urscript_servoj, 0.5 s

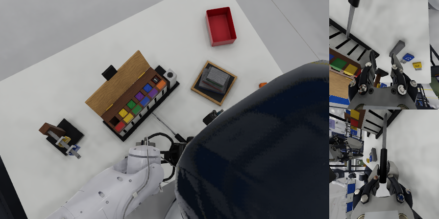R joints -47 -48 0 -90 9 -9 -26, 279 -26 50, 59 72 -37, 11 -52 -84, 18. L joints -9 -57 28 -105 60 -29 -50, 328 97 90, 19 -7 -98, -81 56 -20, 40. Camera 260 71 1023, 16 -10 -98, -54 -84 0
servoj([-0.8146, -0.8456, -0.0019, -1.5677, 0.1514, -0.1631, -0.4529]) # right
rq_move(211) # right
servoj([-0.1607, -1.0013, 0.4866, -1.8368, 1.0522, -0.5120, -0.8789]) # left
rq_move(160) # left

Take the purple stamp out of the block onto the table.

rq_move(255) # right
servoj([-0.1584, -0.8775, 0.3559, -1.7931, 0.9013, -0.4605, -0.6753]) # left
